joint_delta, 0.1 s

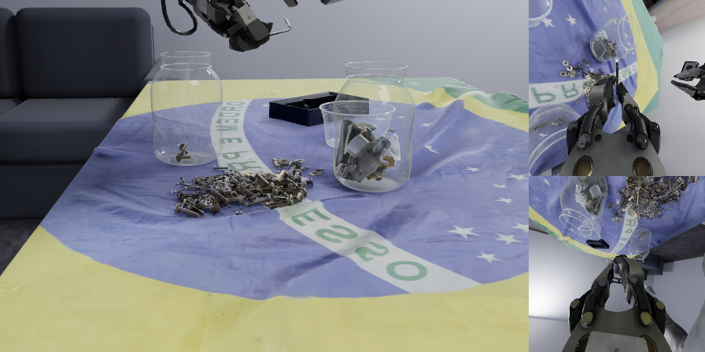R joints 20 -54 -26 -88 151 43 -15, 458 -37 251, 3 61 -79, -95 -22 -21, 13. L joints 73 -40 -53 -119 -11 30 -12, 431 120 191, 66 -51 -54, 5 -70 72, 2. Camera 371 -774 266, 7 95 -29, 100 -7 0

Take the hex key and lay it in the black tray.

R506552494486465526525502 L515522458516495508464498
